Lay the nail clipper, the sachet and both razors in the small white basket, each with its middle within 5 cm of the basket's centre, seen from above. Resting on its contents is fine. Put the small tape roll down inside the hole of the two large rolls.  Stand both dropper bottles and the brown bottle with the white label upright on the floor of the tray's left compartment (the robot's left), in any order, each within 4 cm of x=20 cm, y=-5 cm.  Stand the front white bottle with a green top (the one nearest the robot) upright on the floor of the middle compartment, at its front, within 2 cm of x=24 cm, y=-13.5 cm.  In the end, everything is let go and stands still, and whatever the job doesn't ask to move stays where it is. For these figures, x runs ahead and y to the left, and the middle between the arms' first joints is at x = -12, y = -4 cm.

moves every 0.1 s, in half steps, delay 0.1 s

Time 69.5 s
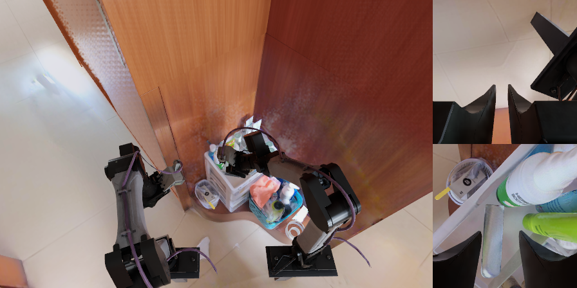C556 R507715367430566527513474596044 L441694321523597510546498411013

R505504495494508497500
R511512491487516494500
R509520493487516494500
R508522499491514495500
R506526501491510495500
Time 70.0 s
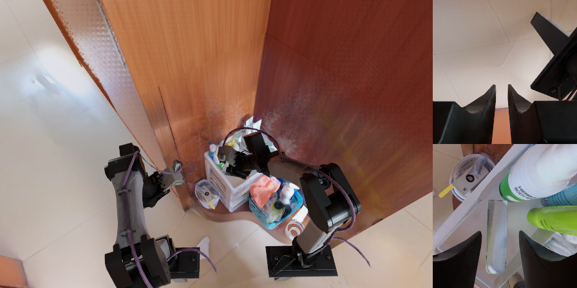C556 R508716366433569527516478596044 L441694321523597510546498411013

R504528499493506495500
R502526502496506497500
R500522502496504497500
R502524502496504497500
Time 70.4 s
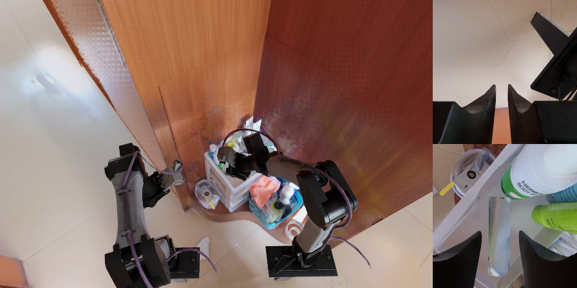C556 R509720366434571526518481597044 L441694321523597510546498411013

R502520502496504497500
R500512502
R498504502
R499502504
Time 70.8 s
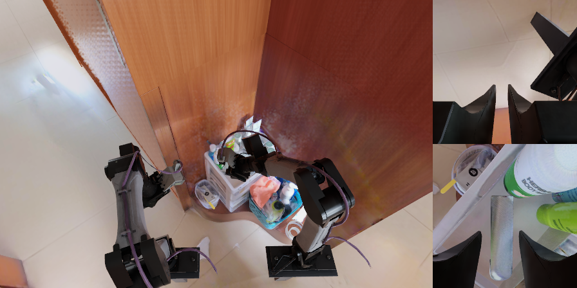C556 R509722366435572525518483597044 L441694321523597510546498411013

R501502504
R501504504
R500504502
R500504502
R500504502
R500504502
R500504502
R500504502
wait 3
